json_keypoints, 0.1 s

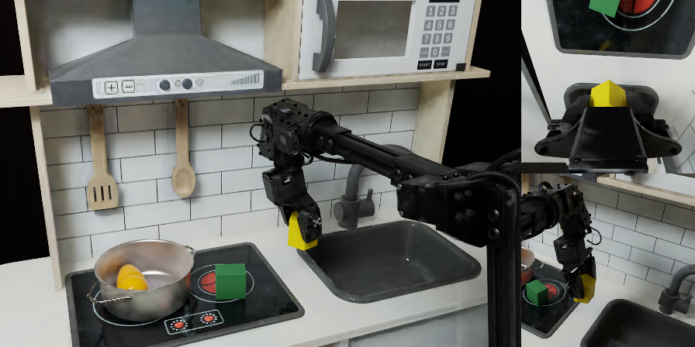R 357 5 85, -1 -25 -97, 100 0 -1, 40. Camera -193 332 420, 84 -40 -38, -42 -91 3
{"arm": {"points": [357.5, 34.8, 200.9, 326.7, 5.0, 84.9, 386.4, 5.1, 84.4]}}

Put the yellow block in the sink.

{"arm": {"points": [361.3, -2.2, 192.6, 348.2, -32.3, 76.7, 368.2, -33.3, 76.4]}}
